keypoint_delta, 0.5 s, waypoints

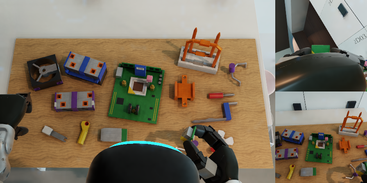R 102 698 189, -66 -50 56, 33 48 82, 35, tips -31 62 136, -30 104 127, -56 40 57. L -275 804 261, 6 100 6, 9 -7 99, 35, tips 3 62 132, 6 104 135, 43 42 57. Camera 859, -1 92 38, 100 1 0

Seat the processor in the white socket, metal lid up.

R500500500511516529489483472i500500500 L581453458619445538568496525t502493501i501507501
